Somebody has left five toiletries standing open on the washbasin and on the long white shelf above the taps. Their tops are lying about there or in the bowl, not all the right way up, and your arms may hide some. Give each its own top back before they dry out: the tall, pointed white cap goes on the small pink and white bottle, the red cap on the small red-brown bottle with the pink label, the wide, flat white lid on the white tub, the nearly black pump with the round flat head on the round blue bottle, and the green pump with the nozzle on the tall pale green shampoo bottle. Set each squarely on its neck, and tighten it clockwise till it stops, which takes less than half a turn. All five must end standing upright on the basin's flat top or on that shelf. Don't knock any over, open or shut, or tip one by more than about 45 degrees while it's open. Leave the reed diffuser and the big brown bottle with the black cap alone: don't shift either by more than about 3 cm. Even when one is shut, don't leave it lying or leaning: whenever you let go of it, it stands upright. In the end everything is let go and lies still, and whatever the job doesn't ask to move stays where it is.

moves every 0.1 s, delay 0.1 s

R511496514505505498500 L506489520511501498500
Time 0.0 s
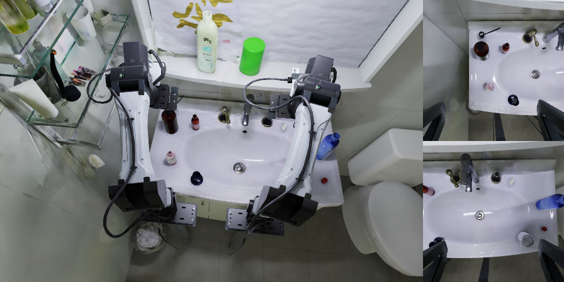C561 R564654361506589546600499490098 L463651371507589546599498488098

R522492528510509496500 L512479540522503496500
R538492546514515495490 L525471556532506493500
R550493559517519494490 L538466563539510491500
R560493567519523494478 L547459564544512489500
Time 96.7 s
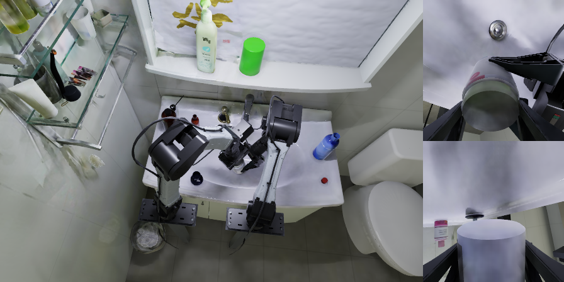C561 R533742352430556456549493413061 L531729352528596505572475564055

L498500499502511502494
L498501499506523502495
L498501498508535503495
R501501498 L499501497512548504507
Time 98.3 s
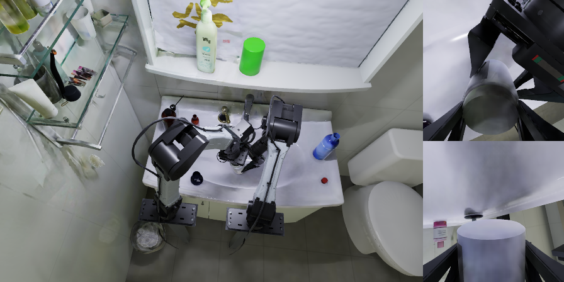C561 R533742352431556455549491413061 L532728354527596505587478457055

R498501503 L496502495500507502500
R498501503 L496502496499505502500
R498501503 L496502496499503502500
R498501503 L496502496
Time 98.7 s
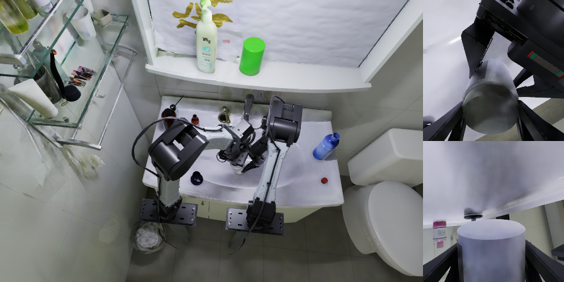C561 R533742352431556455549491413061 L532728353527596505585479451055

R498501502 L496502497
R499501502 L497502497
R499501502 L497502497
R499501502 L497501497
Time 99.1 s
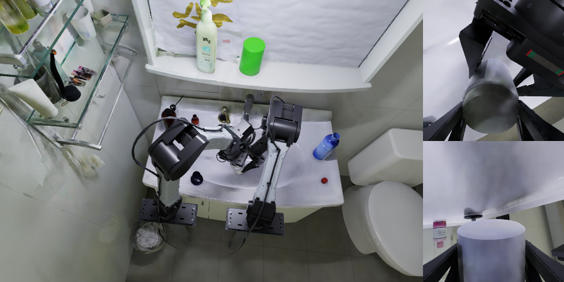C561 R533742352431556455549491413061 L532728353526596505584479450055

R499501502 L497502497498499501507
R499501502 L497501497
R499501503 L498501498
R499501503 L498501498
R499501503 L498501499
R500500502 L498501499
R500501502 L498501498
R500500502 L498501498
R500500502 L498501499
R500500502 L498501499
R500500502 L498501498
R500500502 L499501498
L499501498500502501505
R500500502 L498501498500504501500
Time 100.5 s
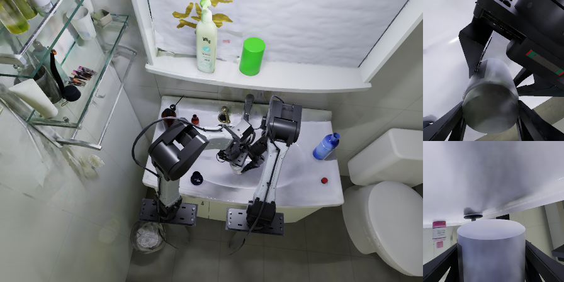C561 R533742352431556455549492413061 L532728353526596505584480450054

L498501499502511501500
L498501498504519502500
L499501498507528502500
R502501499 L500501495509536503500
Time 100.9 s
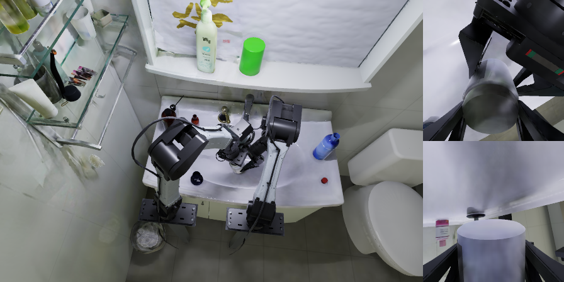C561 R532742353429556457547493412061 L531728354526597505583481447054

R504501496499497499490 L501502493508537503500
R505501493499496498490 L502502490507538503500
R505501492498495497490 L502501488506534503500
R505501492498494497490 L501500488505531503500
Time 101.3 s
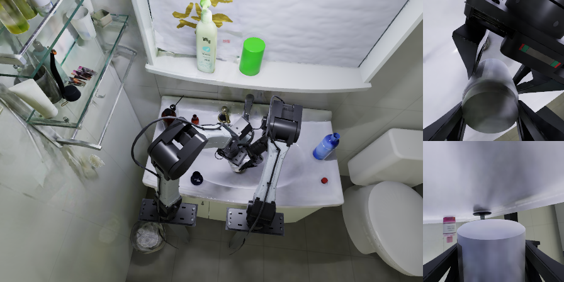C561 R531741355426554461543495410061 L531728355525597506576485436055

R505501492498494497490 L501497489504527502500
R505501492498494497490 L501494489504525502500
R505501492499494497490 L501493489504524502500
R505502493499495497490 L501493490504524502500
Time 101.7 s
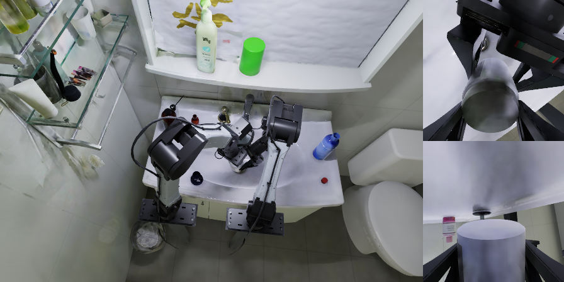C561 R531741354426554460544494410061 L531728355525597506573485433055

R505503494500495497490 L500494491505524502500
R505503496500496497490 L500495491505524502500
R505504497501496497490 L500496492506524502500
R504504498502497498490 L500496493506523502500
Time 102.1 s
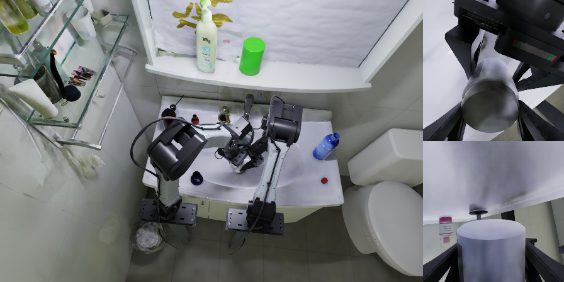C561 R532741353427554458545492411061 L531727354526597503572483433055

R502504500502498499490 L500496495507522502500
R502504501 L500496496507520502500
R501504503 L499496499506517501500
R500504505503502499490 L500496502506514501500
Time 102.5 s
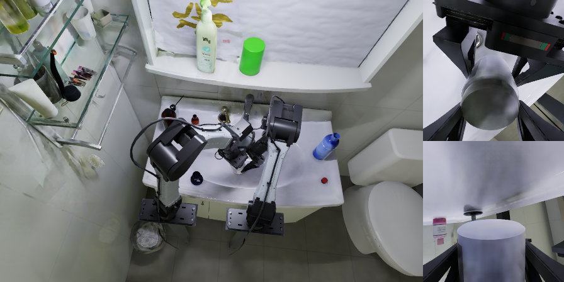C561 R533740351430554453550491414061 L531727351525597501564485424055

R499505507503503499490 L500497504505509500500
R498505510503505500490 L502496508504503499500
R498504510503506500490 L503496509504500498500
R498504510503506500490 L504496509503498498500
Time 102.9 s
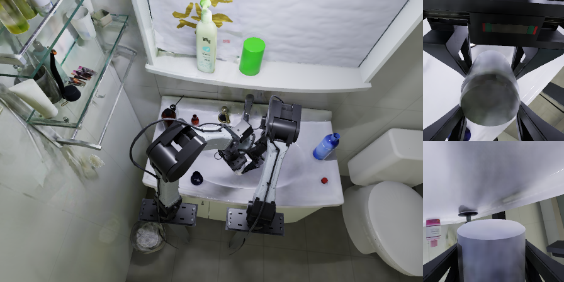C561 R533740350432554451552490415061 L531727350523597500556487418054

R498504510503506500490 L504496509503497498500
R499504510503505500490 L504496508503497498500
R499504510503505500490 L504496508502497498500
R499504509503505500490 L504496507502497498517
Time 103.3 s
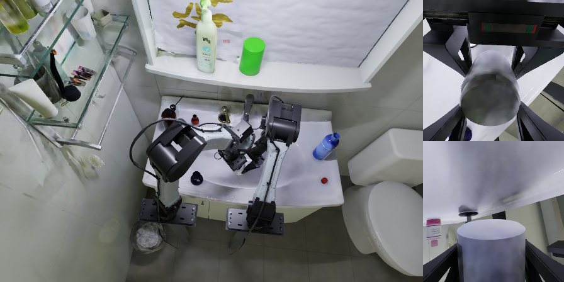C561 R532740350431554452552490415061 L531727350523597501555487418054

R499504509503505500490 L503496506502498498517
R496501508502506502490 L502496503500497499510
R488491504497509506490 L504499499497496498500
R488486497495506508490 L502491500498498498500
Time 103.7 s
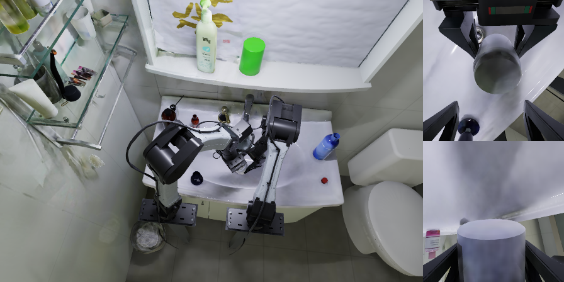C561 R536746352438563453555493417061 L527726350518598503553493415070

R490485492495502508490 L501481502500501498500
R502484482496491507490 L500473518507508499500
R514484473497480507490 L498471532513514501500
R533483466498466506490 L491486548518522510500
